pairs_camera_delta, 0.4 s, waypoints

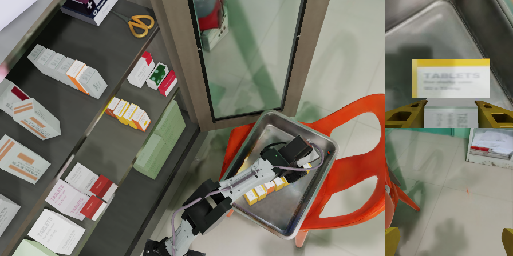R 668 200 885, 25 -56 79, 97 15 -20, 94. L 349 129 1211, 51 15 85, 45 80 -40, 39. Camera 1289, -12 -38 -92

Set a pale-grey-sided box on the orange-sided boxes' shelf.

R: position x=+0 y=+0 z=+0 | L: position x=-10 y=-40 z=-69 rotation rx=+0.1 ry=+0.3 rz=-0.1 grip=-39
